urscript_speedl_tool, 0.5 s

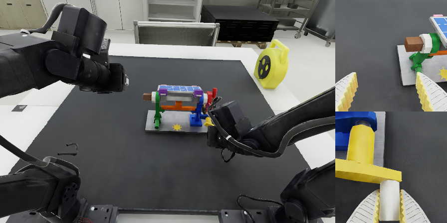R 189 464 426, -1 67 74, 100 1 0, 14. L -135 271 433, 15 63 76, 99 -10 -12, 49. Camera 522, 2 65 76, 100 -4 0

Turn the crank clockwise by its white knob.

speedl(in_tool([0.020, -0.007, -0.017, -0.01, 0.02, 0.02]), a=5) # right
rq_move(227) # right
speedl(in_tool([0.000, 0.000, 0.000, 0.00, 0.00, 0.00]), a=5) # left
rq_move(110) # left
